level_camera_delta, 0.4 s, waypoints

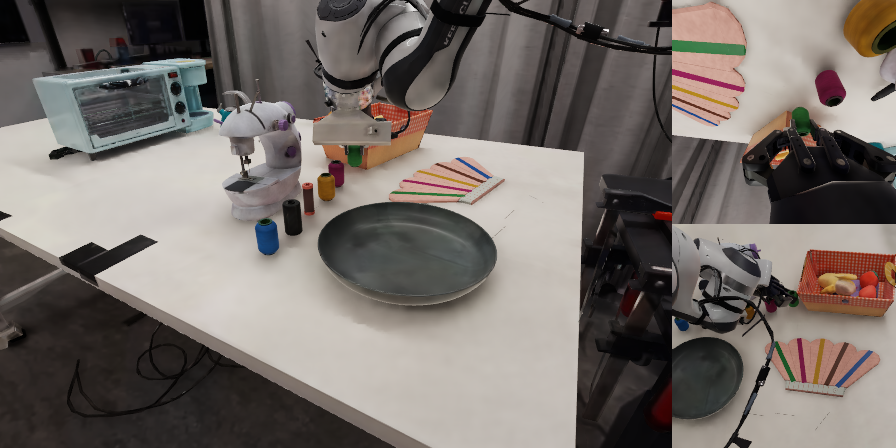R 33 254 791, 7 79 60, -99 0 12, 30. Camera 320, -1 49 87, 100 3 0

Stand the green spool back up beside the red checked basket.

R495520506502503499470
